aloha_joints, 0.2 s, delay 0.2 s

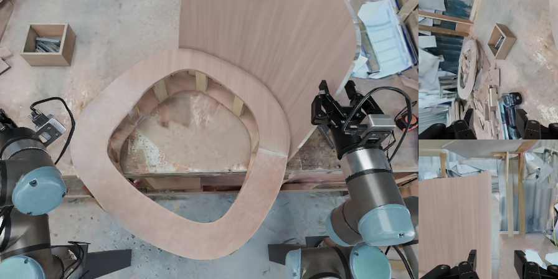R joints 94 -130 139 -177 -95 -179, 384 -314 486, 98 -2 -20, -2 -100 0, 53. L joints 15 -124 115 -40 -40 -229, 356 432 395, 63 61 -49, -35 -34 -87, 59. Camera 80 -16 999, 34 -3 -94, -3 -100 2
[0.265, -2.164, 2.006, -0.690, -0.697, -3.992, 0.67, 1.639, -2.274, 2.429, -3.098, -1.655, -3.124, 0.60]

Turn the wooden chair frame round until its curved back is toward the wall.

[0.265, -2.164, 2.006, -0.690, -0.697, -3.992, 0.68, 1.653, -2.280, 2.384, -3.002, -1.676, -3.114, 0.60]
